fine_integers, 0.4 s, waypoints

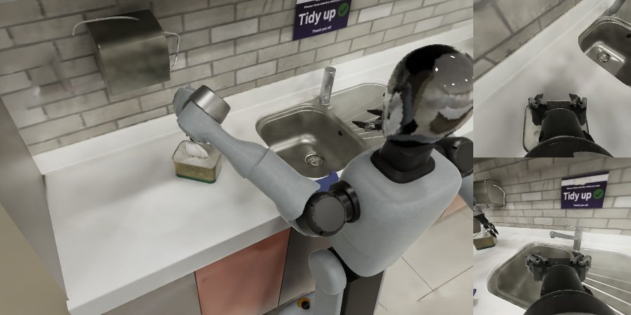R 422 -339 141, 92 27 -28, 27 -96 -1, 102. L 619 242 70, 25 -26 -93, -71 -71 0, 87. Camera -363 627 1056, 62 -33 -71, -46 -89 1
42232,-33937,14072,-23582,-3197,-17704,10180,61873,24177,7028,27297,-11305,5078,8694

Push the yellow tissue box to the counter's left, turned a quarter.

42232,-33937,14072,-23582,-3197,-17704,10180,57666,25855,6953,25293,-15236,3939,8612
